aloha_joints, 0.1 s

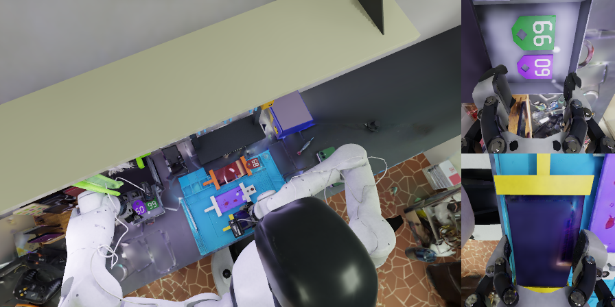R joints -20 -56 -11 -125 -34 6 67, 199 0 32, 0 31 -95, 100 1 0, 89. L joints -55 -51 87 -89 40 -48 12, 412 386 168, 0 -19 -98, -100 1 0, 69. Camera 190 89 1228, 24 -11 -96, -41 -91 0
[-0.964, -0.886, 1.527, -1.554, 0.692, -0.842, 0.208, 0.58, -0.341, -0.986, -0.195, -2.176, -0.592, 0.109, 1.177, 0.74]

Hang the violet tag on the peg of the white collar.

[-0.966, -0.887, 1.528, -1.559, 0.689, -0.842, 0.206, 0.58, -0.338, -0.987, -0.198, -2.176, -0.591, 0.111, 1.176, 0.57]
